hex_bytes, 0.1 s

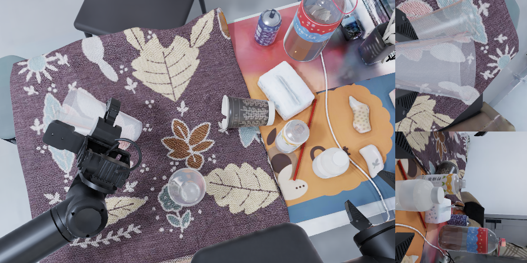R 392 919 106, -62 18 76, 77 0 63, 108. L -234 901 264, -19 80 57, 51 -42 75, 72. Camera 1030, 0 97 25, 100 0 0

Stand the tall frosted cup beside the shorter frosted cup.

80080080080080080000E76F7AB7417778A78F55DD
